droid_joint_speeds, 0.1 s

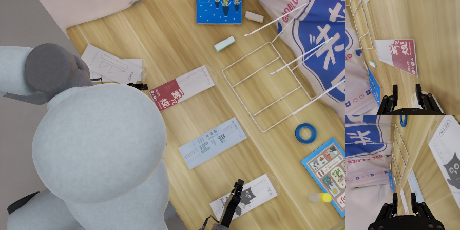R joints -53 27 8 -114 99 28 16, 271 -192 90, 77 57 -30, -23 -19 -96, 25. L joints 78 38 9 -126 71 20 12, 145 221 52, 80 -14 -59, -58 10 -81, 33. Camera 108 -74 1235, 8 14 -99, 88 -47 0

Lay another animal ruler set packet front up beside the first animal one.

[-0.02, -0.01, 0.06, 0.09, -0.02, -0.01, 0.13, 0.63, 0.00, 0.00, 0.00, 0.00, 0.00, 0.00, 0.00, 0.53]
